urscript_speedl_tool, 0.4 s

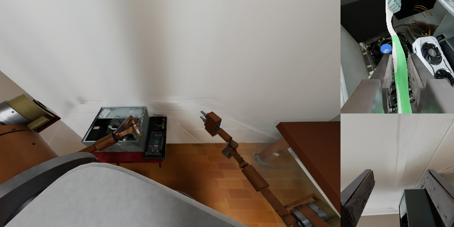R 210 642 552, -46 10 88, 8 99 -7, 44. L -405 694 477, -65 70 31, 43 0 90, 12. Base. Head 23 49. Camera 919, -3 75 67, 100 4 0

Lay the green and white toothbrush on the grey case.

speedl(in_tool([0.000, 0.000, 0.000, 0.00, 0.00, 0.00]), a=5) # right
rq_move(121) # right
speedl(in_tool([0.014, 0.057, 0.016, 0.00, 0.01, 0.00]), a=5) # left
rq_move(232) # left
set_base([0.000, 0.000, 0.000])
set_head([0.00, 0.00])
